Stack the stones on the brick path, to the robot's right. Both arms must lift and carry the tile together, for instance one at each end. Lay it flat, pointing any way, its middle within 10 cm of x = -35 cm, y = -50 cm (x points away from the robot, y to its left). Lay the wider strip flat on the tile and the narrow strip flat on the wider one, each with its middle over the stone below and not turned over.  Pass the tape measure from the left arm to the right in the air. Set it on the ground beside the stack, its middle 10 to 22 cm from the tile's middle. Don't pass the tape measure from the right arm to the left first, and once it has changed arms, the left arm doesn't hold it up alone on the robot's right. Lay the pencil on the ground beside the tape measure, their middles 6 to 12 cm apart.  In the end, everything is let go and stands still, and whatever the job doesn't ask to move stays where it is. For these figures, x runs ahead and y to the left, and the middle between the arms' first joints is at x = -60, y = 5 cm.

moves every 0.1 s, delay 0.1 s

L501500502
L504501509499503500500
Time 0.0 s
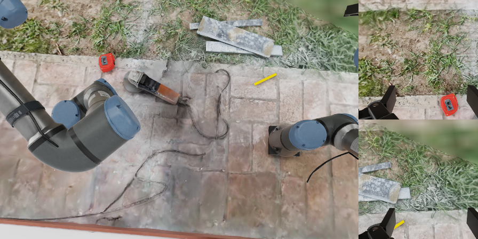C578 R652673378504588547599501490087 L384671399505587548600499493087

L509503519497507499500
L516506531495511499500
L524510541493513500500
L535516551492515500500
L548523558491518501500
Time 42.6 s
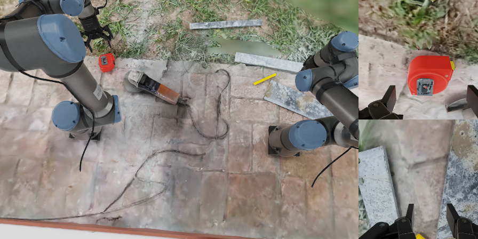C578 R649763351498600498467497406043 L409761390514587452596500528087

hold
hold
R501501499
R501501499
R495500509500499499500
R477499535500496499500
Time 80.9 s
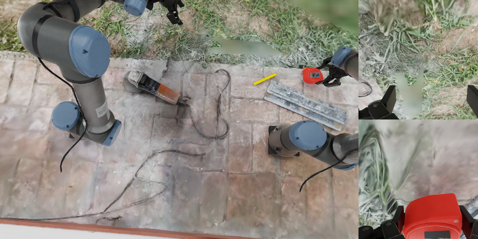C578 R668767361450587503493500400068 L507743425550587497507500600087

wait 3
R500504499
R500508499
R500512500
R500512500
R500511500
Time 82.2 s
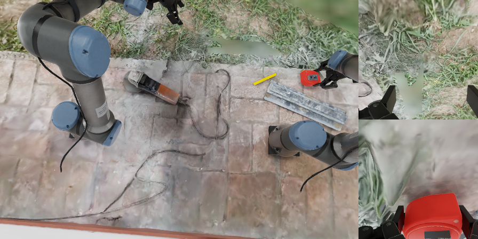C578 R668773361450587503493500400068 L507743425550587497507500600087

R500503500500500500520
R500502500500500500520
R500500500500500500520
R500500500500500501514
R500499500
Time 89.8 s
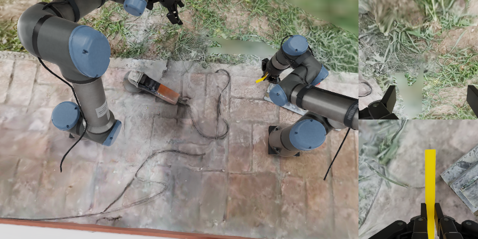C578 R607769360500600500543500410011 L507743425550587497507500600087

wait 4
R503499505500502500490
R515499516500508500490
R532498531500515500490
R551498542500522500490
R565499546500525500490
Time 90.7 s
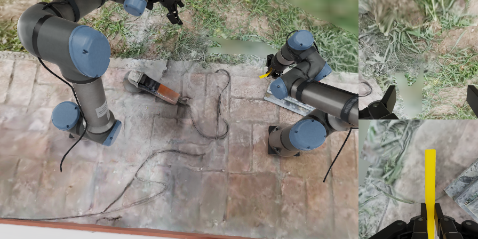C578 R617768369500600500529500404011 L507743425550587497507500600087

R576501543500526500490
R578503536500524500490
R569503526500520500490
R547503515500513500490
R521501506500506500490
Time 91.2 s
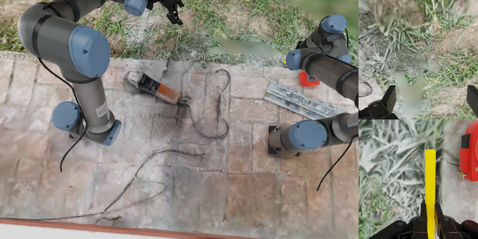C578 R649769383500600500494500400011 L507743425550587497507500600087

R505501501
hold
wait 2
R500503500
R500506500
R500509499
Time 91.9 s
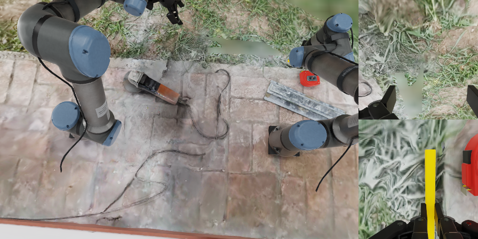C578 R650770383500600500493500400011 L507743425550587497507500600087

R500509499
R500509499
R500508500
R500507500
R500505500
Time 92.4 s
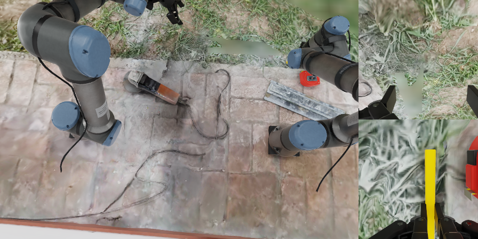C578 R650774383500600500493500400011 L507743425550587497507500600087

R501504499
R501503499
R500502499500500500519
R500501499500500500519
R500501499500500500519
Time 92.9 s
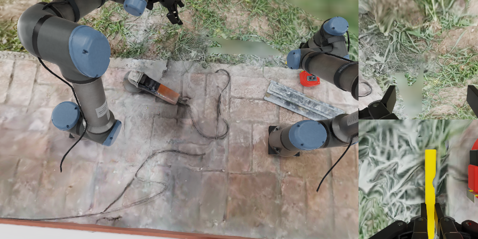C578 R650775383500600500493500400021 L507743425550587497507500600087

R500501499500500500510
R500499499
R500497500
R500493500
R500490501
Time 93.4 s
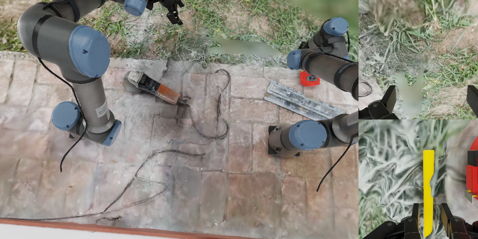C578 R650774382500600500493500400030 L507743425550587497507500600087

R500486501
R500484501
R500483501
R500483501
R500483501
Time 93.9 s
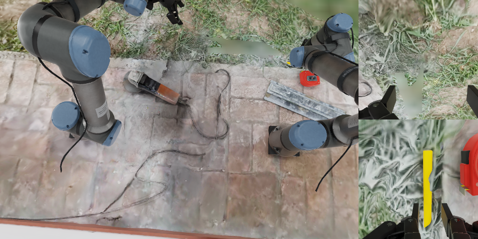C578 R650767383500600500493500400030 L507743425550587497507500600087

R500483501
R500483500500500500540
R500483501500500500540
R500483501500500500540
R500483501500500500540
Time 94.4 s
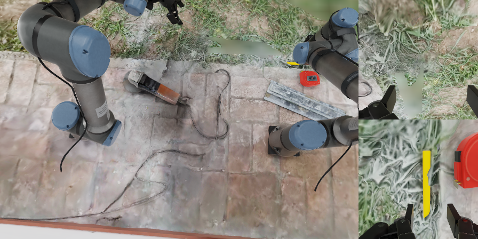C578 R650760383500600499493499400063 L507743425550587497507500600087

R500488500500500500530
R500494500500500500518
R500499501501500500505
hold
hold
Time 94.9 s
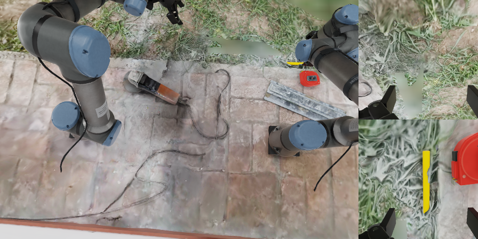C578 R650757383500600500493500400087 L507743425550587497507500600087

hold
hold
hold
hold
hold
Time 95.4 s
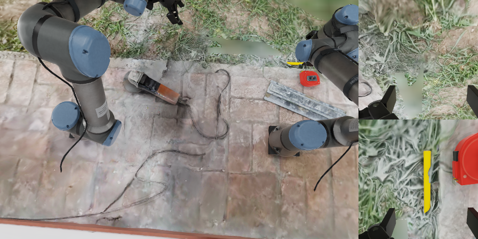C578 R650757383500600500493500400087 L507743425550587497507500600087

hold
hold
hold
hold
hold
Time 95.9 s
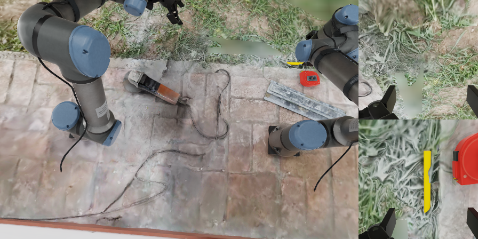C578 R650757383500600500493500400087 L507743425550587497507500600087

hold
hold
hold
hold
hold
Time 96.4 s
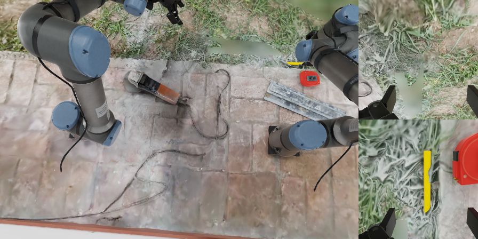C578 R650757383500600500493500400087 L507743425550587497507500600087

done
